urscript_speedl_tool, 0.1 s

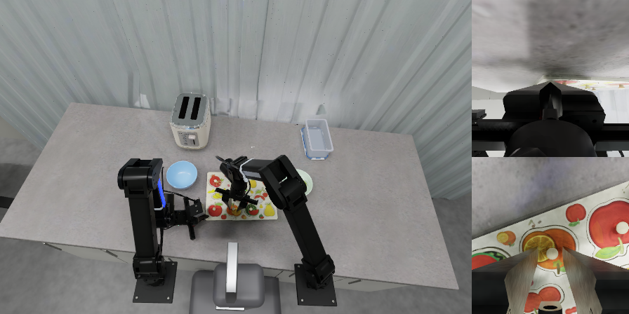R 14 1016 368, -11 95 -30, -94 0 33, 27. L -98 1020 332, 80 56 22, -26 -1 97, 0. Camera 1037, 2 86 52, 100 -2 0

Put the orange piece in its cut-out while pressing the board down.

speedl(in_tool([0.007, 0.002, -0.016, 0.00, 0.00, 0.00]), a=5) # right
rq_move(173) # right
speedl(in_tool([0.000, 0.000, 0.000, 0.00, 0.00, 0.00]), a=5) # left
rq_move(255) # left
